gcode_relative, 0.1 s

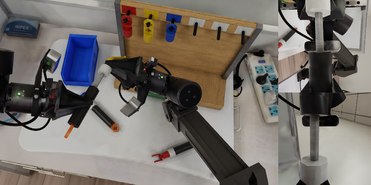R 392 124 329, -5 91 41, 4 -41 91, 19. L 280 146 343, 24 -88 -40, 4 -41 91, 24. Camera 120 1 817, 40 8 -91, 19 -98 0

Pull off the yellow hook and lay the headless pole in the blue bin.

T1 G91 G1 X1.9 Y-0.8 Z-0.3 A-0.6 B0.1 C0.1 S0.0
T2 G91 G1 X0.0 Y0.0 Z0.0 A0.0 B0.0 C0.0 S0.0
